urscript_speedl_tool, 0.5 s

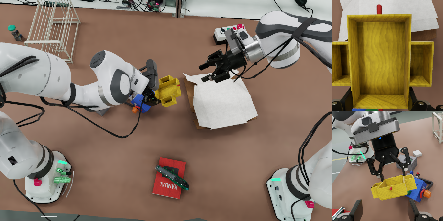R 148 793 537, -85 50 -17, -6 23 97, 67. L -27 927 521, 54 83 11, 10 6 -99, 73. Camera 1110, 1 90 43, 100 -1 0

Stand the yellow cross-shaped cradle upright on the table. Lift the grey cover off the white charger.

speedl(in_tool([-0.045, -0.077, 0.012, -0.14, -0.37, 0.21]), a=5) # right
rq_move(79) # right
speedl(in_tool([-0.076, 0.093, 0.044, -0.06, -0.40, 0.10]), a=5) # left
rq_move(160) # left
